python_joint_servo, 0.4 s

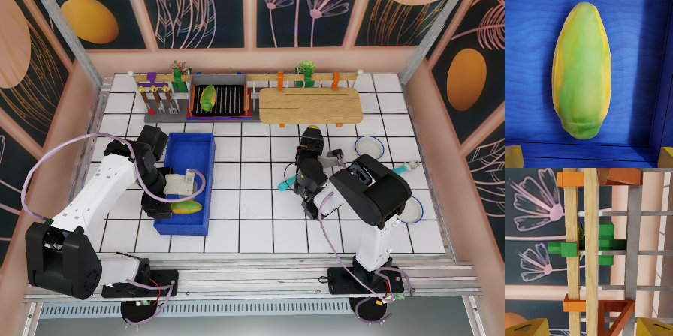R joints 35 108 28 83 47 88, 391 -177 143, 98 -20 4, 4 -1 -100, 44. L joints -15 75 59 -71 10 74, 198 224 119, -1 -16 -99, -100 -1 1, 64. Camera -164 1 945, 48 0 -88, -1 -100 0
right.servo_j([0.604, 1.884, 0.496, 1.454, 0.815, 1.529])
right.gripper.move(0.044)
left.servo_j([-0.267, 1.310, 1.022, -1.246, 0.166, 1.294])
left.gripper.move(0.064)

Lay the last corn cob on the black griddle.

left.servo_j([-0.312, 1.373, 0.922, -1.056, 0.166, 1.275])
left.gripper.move(0.065)
